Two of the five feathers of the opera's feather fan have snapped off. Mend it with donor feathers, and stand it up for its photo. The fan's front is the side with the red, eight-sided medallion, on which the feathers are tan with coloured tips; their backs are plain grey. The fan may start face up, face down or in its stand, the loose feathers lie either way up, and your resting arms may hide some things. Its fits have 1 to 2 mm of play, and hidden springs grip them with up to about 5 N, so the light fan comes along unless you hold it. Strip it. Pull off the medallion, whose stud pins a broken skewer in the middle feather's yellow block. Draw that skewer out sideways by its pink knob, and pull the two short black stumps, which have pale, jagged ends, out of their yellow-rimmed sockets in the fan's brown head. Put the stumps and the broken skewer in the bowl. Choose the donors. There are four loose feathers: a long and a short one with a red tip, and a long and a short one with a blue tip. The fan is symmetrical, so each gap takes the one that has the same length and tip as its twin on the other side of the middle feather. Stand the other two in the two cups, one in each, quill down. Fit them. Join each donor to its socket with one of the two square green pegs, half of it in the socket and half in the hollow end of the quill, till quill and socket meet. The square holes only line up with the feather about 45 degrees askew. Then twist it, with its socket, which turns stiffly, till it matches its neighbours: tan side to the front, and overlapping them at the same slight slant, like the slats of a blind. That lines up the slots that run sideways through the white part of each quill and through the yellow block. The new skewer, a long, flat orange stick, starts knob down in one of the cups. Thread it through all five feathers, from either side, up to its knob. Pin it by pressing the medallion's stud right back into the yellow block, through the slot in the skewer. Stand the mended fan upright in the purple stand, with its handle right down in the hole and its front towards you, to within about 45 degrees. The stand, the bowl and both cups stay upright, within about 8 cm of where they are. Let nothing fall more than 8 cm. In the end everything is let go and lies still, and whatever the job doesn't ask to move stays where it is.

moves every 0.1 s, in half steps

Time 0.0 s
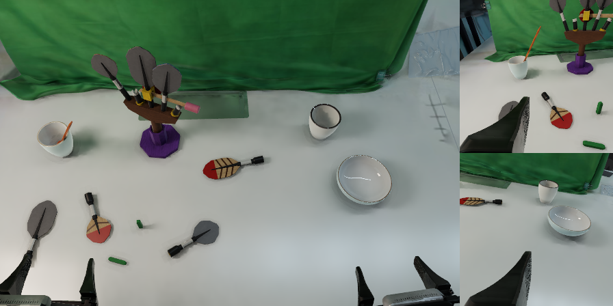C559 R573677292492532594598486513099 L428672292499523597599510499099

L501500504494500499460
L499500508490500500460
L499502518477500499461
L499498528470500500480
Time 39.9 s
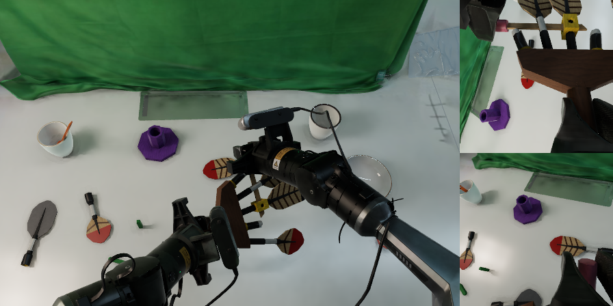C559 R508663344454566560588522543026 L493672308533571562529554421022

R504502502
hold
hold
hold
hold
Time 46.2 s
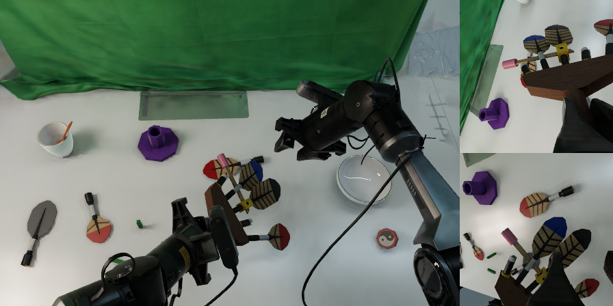C559 R531669346460590515590542487046 L492673308533572561530554421020

R509482498
R514474495
R518464494
R522458493
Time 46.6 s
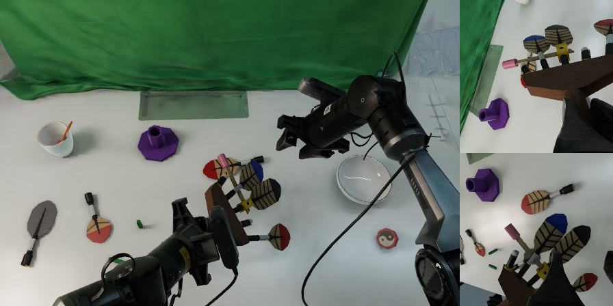C559 R532665345460590514590542488046 L492673308533572561530554421020

R524460495
R524466495
R518476497
R513484498504502502500
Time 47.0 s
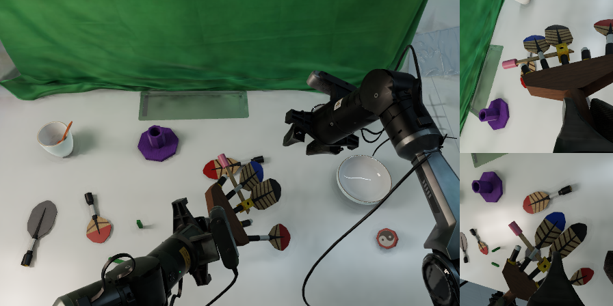C559 R534660344459590516590543488046 L493673308533572561529554421020

R510490500
R510496500
R507498500
R507500500
R507500500
R507500500
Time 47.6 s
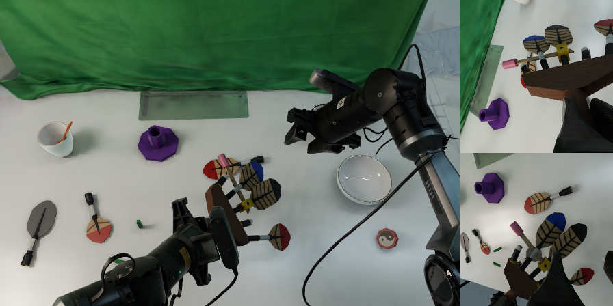C559 R534659344459589517589544488046 L493673308533572561530554421020

R506500498
R504500499
hold
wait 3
L505512496495504496490
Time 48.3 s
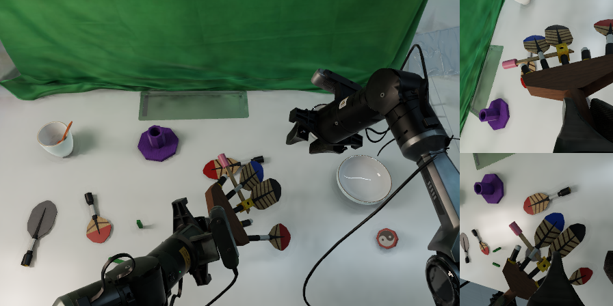C559 R535659344459589517589543488046 L493672308533572561529554421020

L508522491488506491490
L515532489482508476490
L515546487477508465490
L534552482479506451490
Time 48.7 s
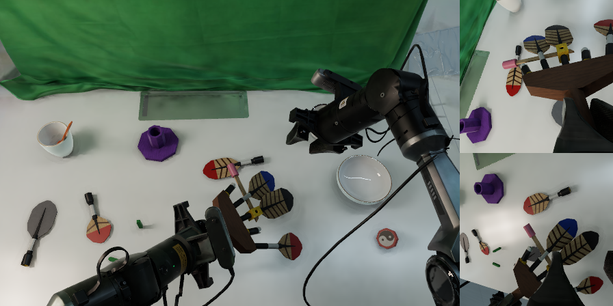C559 R535659344459589517589543488046 L495677306545572553533542415020

L553550478482504441490
L563548478486498443490
L547540490490492460490
L544544495497486465490
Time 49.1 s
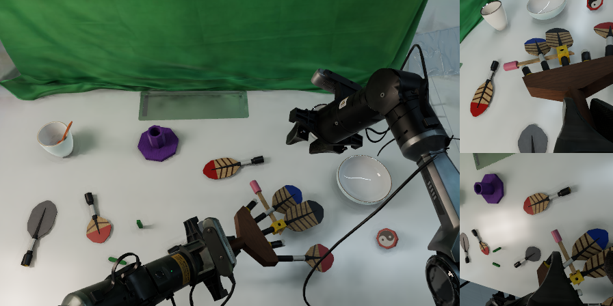C559 R535659344459589517589543488046 L505684302564560548541525412019

L535558504504474472490
L530572510511464475490
L515574514518458487490
L505570514520458493490
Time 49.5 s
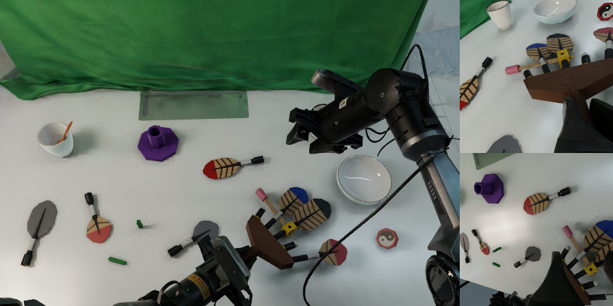C559 R535659344459589517589543488046 L512695301563550559557522421019

L494556512519468499490
L487548512514478502490
L484542512510486503490
L485540511504492502490
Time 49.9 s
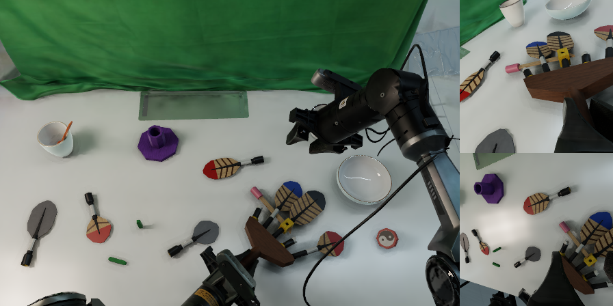C559 R535659344459589517589543488046 L513701302558544569564528428019

L484532509500492503490
L485524506500494503490
L484520505501496504490
L484518505499496506490
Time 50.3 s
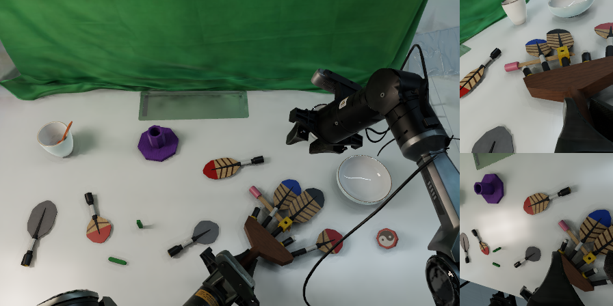C559 R535659344459589517589543488046 L513703302557544569565527429019

L485516503499496506490
L485516503499496506490
L485516503
L487514502
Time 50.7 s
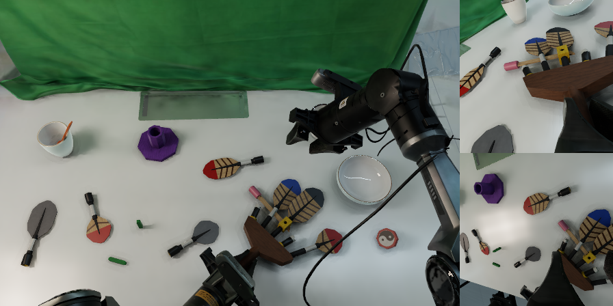C559 R535659344459589517589543488046 L513703302557544570565528429018

L490510503
L490506503
L492504503
L496502501
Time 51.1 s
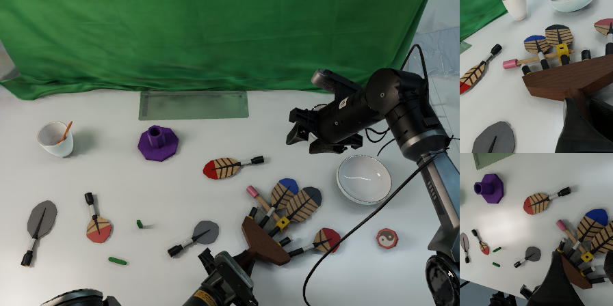C559 R535659344459589517589543488046 L512704302556545570565529430018

hold
hold
hold
hold
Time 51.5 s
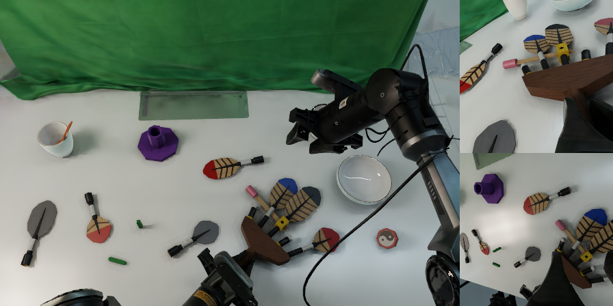C559 R535659344459589517589543488046 L511704302555545570565529430018

L500500500499500498528
L500500500500500500528
L502500499500500500521
hold
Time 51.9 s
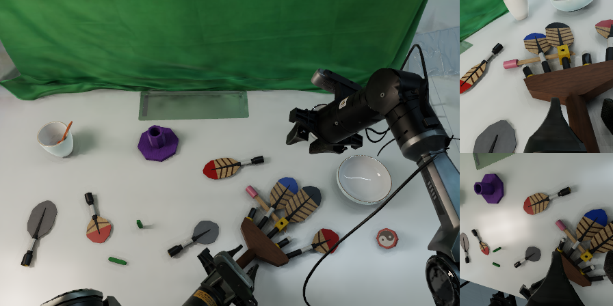C559 R535659344459589517589543488046 L511704303555545570566529430044

hold
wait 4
L493494490
L486490481
L472478461
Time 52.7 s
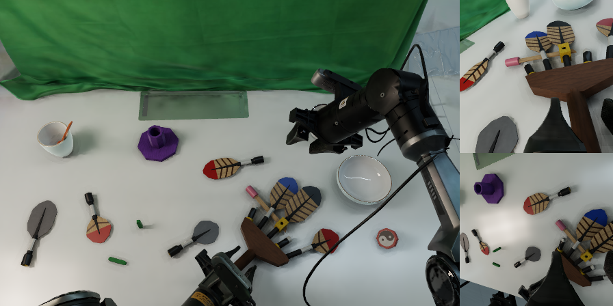C559 R535659344459589517589543488046 L509704301555545570566529431044

L461468447
L450476462484494505500
L440488482465484510500
L453496483448488506500
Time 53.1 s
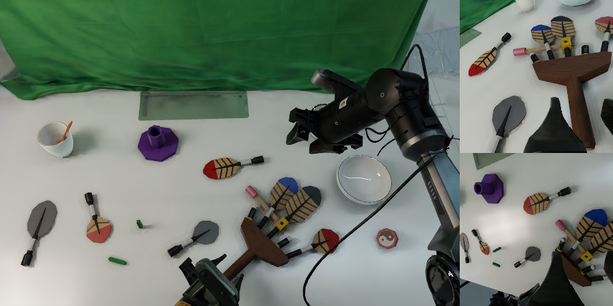C559 R535659344459589517589543488046 L501699296550553568569523431044

L467498475437494502500
L500498480446502495500
L525500487461506491500
L532506499478506494500
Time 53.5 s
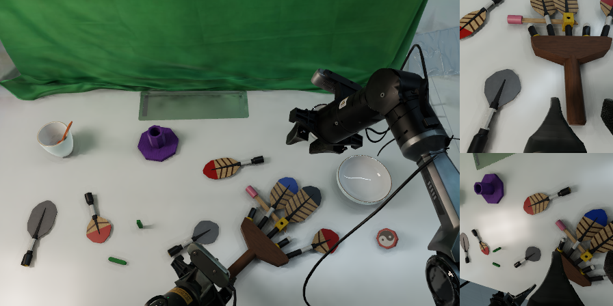C559 R535659344459589517589543488046 L499700294549569554572504430044

L530510508491506494500
L522510506496504498500
L514508502
L509502498
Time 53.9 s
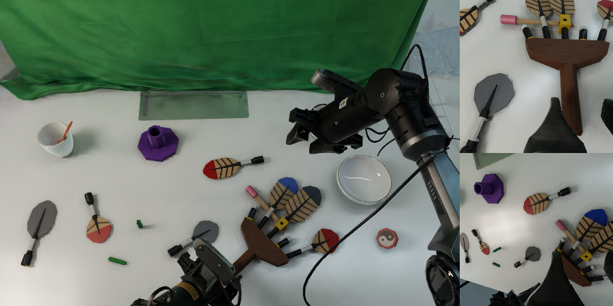C559 R535659344459589517589543488046 L502701295551570550571499429044

L506502498
L506502498
L506502498
L506502498
L503502498
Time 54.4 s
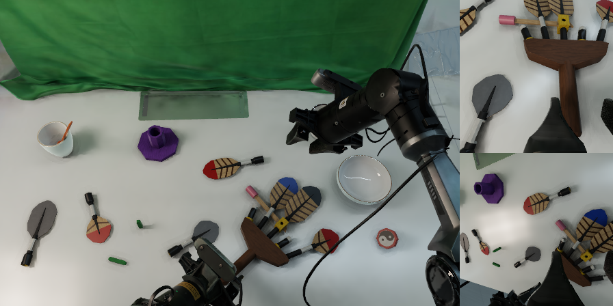C559 R535659344459589517589543488046 L503701295551570550570499429044

hold
hold
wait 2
L506504508
L513508515500502500500
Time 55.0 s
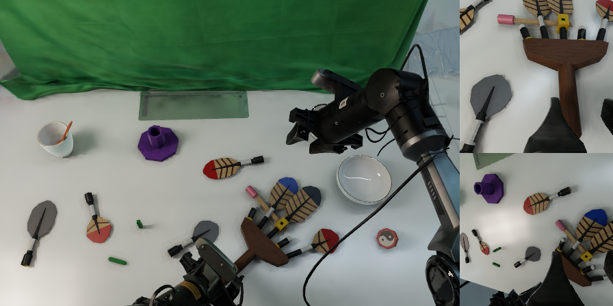C559 R535659344459589517589543488046 L503702296551570549570499429044

L525516527498504501500
L535522534
L536530536
L534534532500502500500
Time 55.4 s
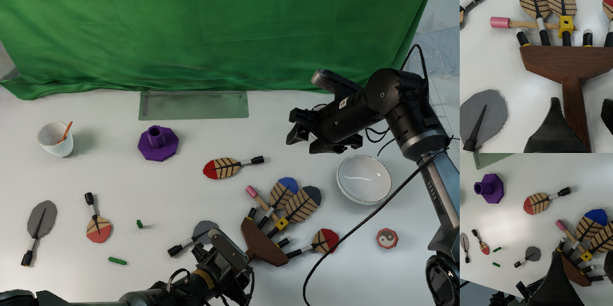C559 R535659344459589517589543488046 L508706301551571547569499428044

L525528524
L520518520
L512506513
L507498510
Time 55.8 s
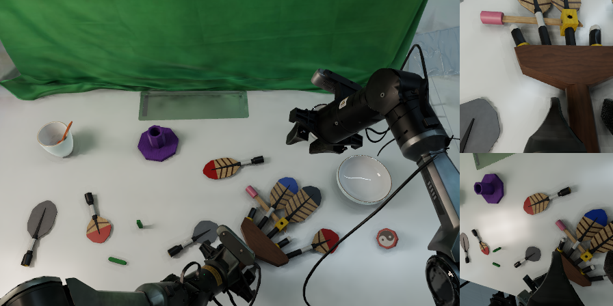C559 R535659344459589517589543488046 L511710303551572546568498427044

L503494508
L502494506
L502494506
L502494506
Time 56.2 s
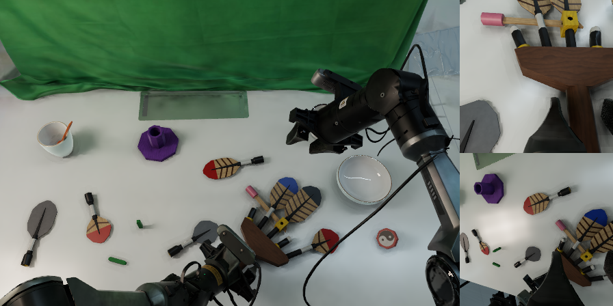C559 R535659344459589517589543488046 L511710303552572547568498427045

L501494504
L500496503
hold
hold
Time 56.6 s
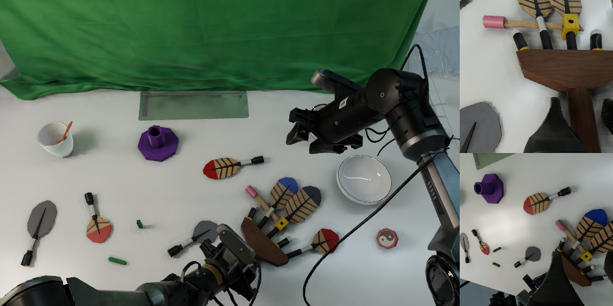C559 R535659344459589517589543488046 L511710304552571548569499427045

hold
hold
L500500500500500500460
L500500500500500500460
L500500500500500500471
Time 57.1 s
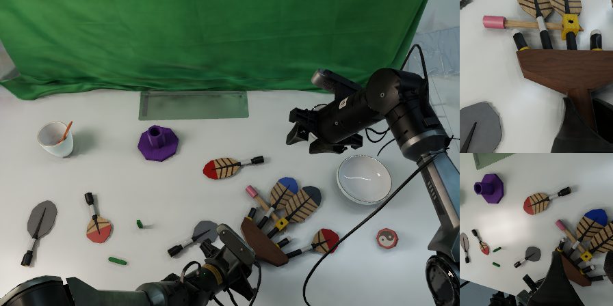C559 R535659344459589517589543488046 L511710304552571548569499427022

L500500500500500500479
L500500500500500500479
L500500500500500500479
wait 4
R496498488502502493479 L500484500
R492498476505504486479 L499468498
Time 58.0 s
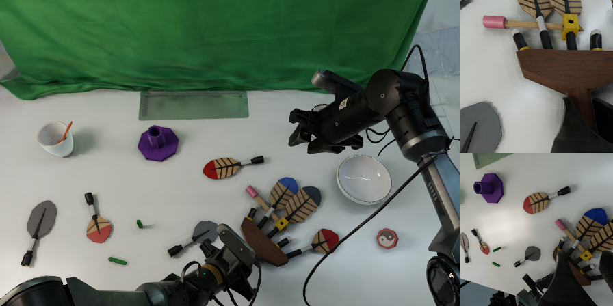C559 R535659343460590517590542488031 L511710304551572547569499427022

R490490453514506475489 L513438488504514499490
R488484439525508467500 L529410479506526495490
R493466426543508464500 L536368468524552502490
R498452420558508465500 L534340458538574512490
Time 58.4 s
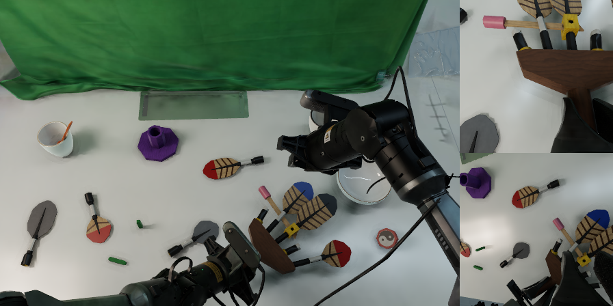C559 R533656330477592531596527491025 L514697299558571540555503416022

R500434423574502476500 L512346462548576522490
R501448457556500489500 L490382480544554522490
R497442462559494496500 L461382491552548531490
R488454477554490500500 L442386515555532534490
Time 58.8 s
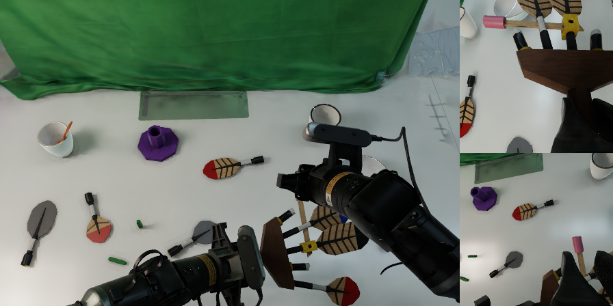C559 R533647320484579559598520500025 L511679295559572536519531407022

R481462487554486505500 L431384531559522533490
R479480513536488506500 L442404535548508522490
R482498526520492503500 L455426533535500514490
R485500523508496501500 L477450519520498503490
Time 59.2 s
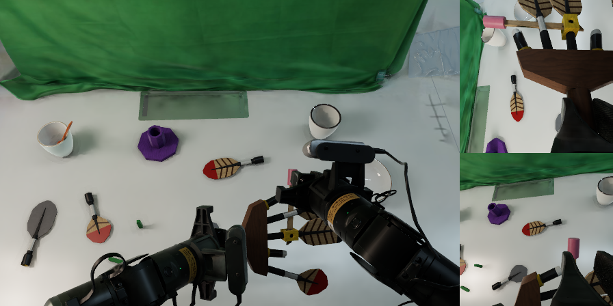C559 R531645320479567572597522509025 L502667300551571549504554416022

R492502516 L493464510510498497490
R493502510 L501470504505498494490
R493500508 L504472502504500492490
R493500508 L506470501504500492490
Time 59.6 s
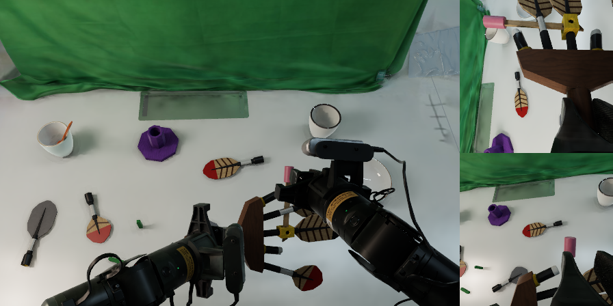C559 R531645321479566572597522509025 L501667301549571550504556417022

R493500508 L507470502504500492490
R495500506 L506476501502500493490
R496498505 L503486500
L502494499
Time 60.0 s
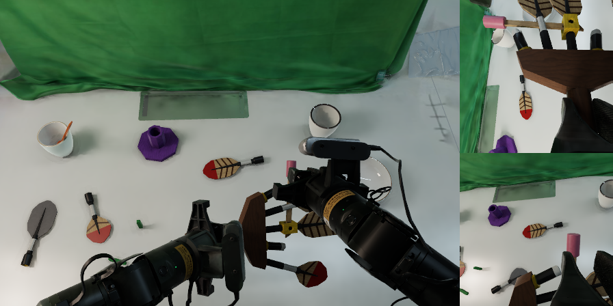C559 R530645321479566572597521510025 L501663301551569551506557418022

hold
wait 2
R499506513
R501512524502500503500
R495524541
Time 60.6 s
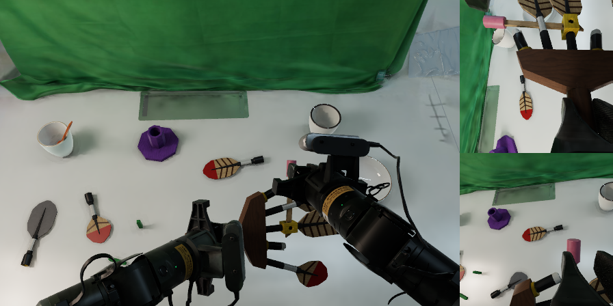C559 R530646325479564573597522509025 L501663301551569551506557418022

R491536549
R488540541
R490534530
R493522515
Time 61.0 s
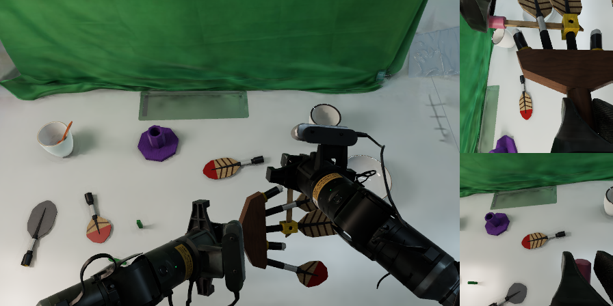C559 R529650332478564574597522510025 L501663301551569551506557418022

R498512504
R500508497
R500508497
R500508497
R502508496
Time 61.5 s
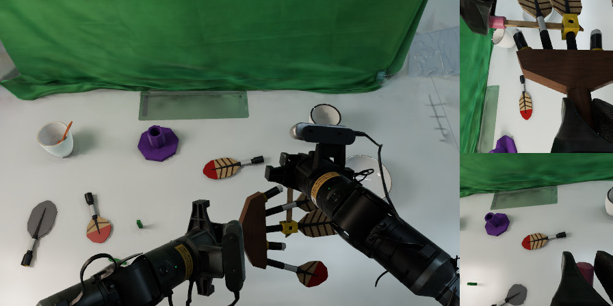C559 R529651332478564574597522510025 L502663301551569551506557418022

R500506497
R500504497
hold
hold
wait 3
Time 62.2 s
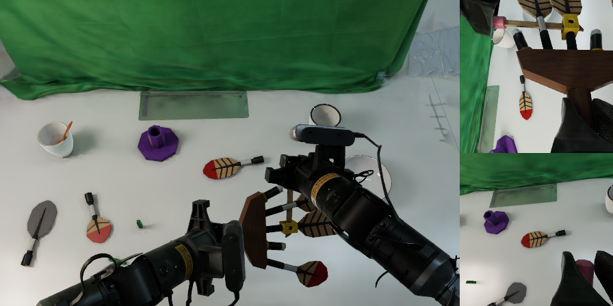C559 R529652332478565573597522510025 L502663301551569551506557418022

R500498500501500502475
R500500500501500502475
R500498500501500502485
R500498500500500500485
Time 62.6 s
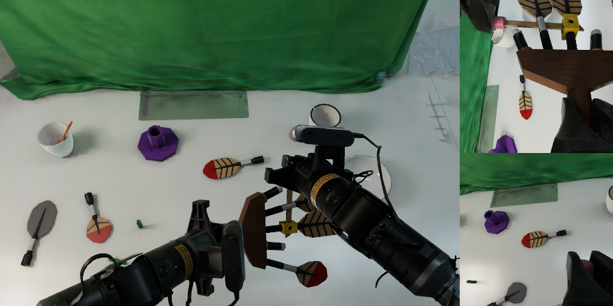C559 R528652332477565573597522510015 L501663301551569551506557418022

R503498500500500500485
hold
hold
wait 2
R494494499502496496490
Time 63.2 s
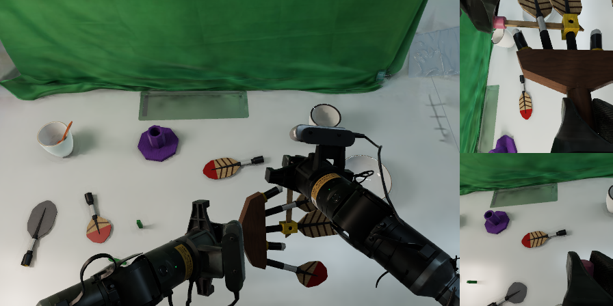C559 R529652332477565573597523510015 L501663301551569551506557418022

R489492498505494494490
R489494498505494494490
R487490499506492491490
R484490499506490491490
